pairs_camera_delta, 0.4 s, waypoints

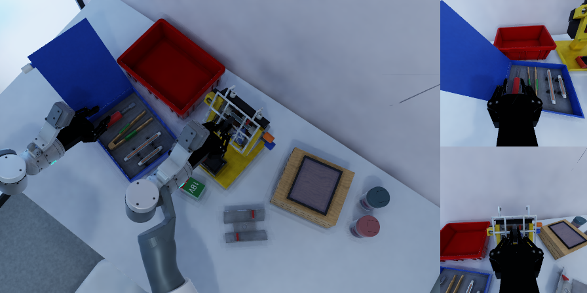R 12 -45 895, 63 -58 51, 75 64 -20, 10. L -306 -80 1025, 55 -54 64, 76 64 -11, 34. Camera 1030, 0 -29 -96

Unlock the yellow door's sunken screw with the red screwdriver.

R: position x=-6 y=+6 z=-7 rotation rx=-0.2 ry=-0.2 rz=-0.1 grip=-10 | L: position x=+8 y=+4 z=+6 rotation rx=+0.1 ry=-0.6 rz=-0.4 grip=+2
